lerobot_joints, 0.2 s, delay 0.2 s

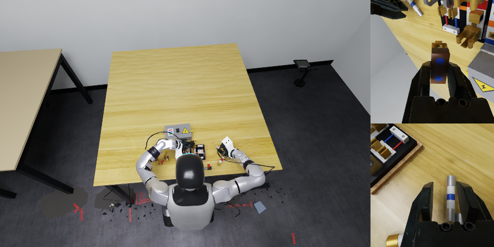R joints -58 -86 79 2 75 -4 20, 322 -199 49, 61 51 -61, 66 -75 2, 27. L joints -75 46 -48 5 42 -41 -37, 321 -25 119, 33 -70 -64, 27 72 -64, 19. Camera -199 20 1181, 53 -1 -85, -3 -100 -1
{"right_j1.pos": -57.9, "right_j2.pos": -85.7, "right_j3.pos": 78.7, "right_j4.pos": 2.1, "right_j5.pos": 75.4, "right_j6.pos": -4.4, "right_j7.pos": 20.0, "right_grip.pos": 33, "left_j1.pos": -75.2, "left_j2.pos": 45.9, "left_j3.pos": -48.5, "left_j4.pos": 4.9, "left_j5.pos": 42.2, "left_j6.pos": -41.5, "left_j7.pos": -37.1, "left_grip.pos": 24}

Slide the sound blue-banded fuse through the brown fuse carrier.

{"right_j1.pos": -56.6, "right_j2.pos": -85.4, "right_j3.pos": 79.3, "right_j4.pos": 4.0, "right_j5.pos": 77.7, "right_j6.pos": -3.8, "right_j7.pos": 19.6, "right_grip.pos": 32, "left_j1.pos": -75.2, "left_j2.pos": 45.9, "left_j3.pos": -48.5, "left_j4.pos": 4.9, "left_j5.pos": 42.2, "left_j6.pos": -41.5, "left_j7.pos": -37.1, "left_grip.pos": 8}
